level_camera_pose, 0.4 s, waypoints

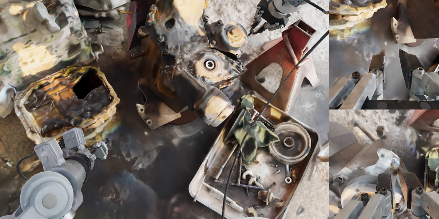R 260 846 624, -25 96 16, 79 29 -54, 13. L -163 894 299, 19 76 62, 87 -42 25, 19. Camera 1195, 0 92 40, 100 0 0
R565712406475596516579529446013 L459723325519576562587458525019

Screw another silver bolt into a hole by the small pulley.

R564716407475596516579529445000 L449734318516584552579458544020
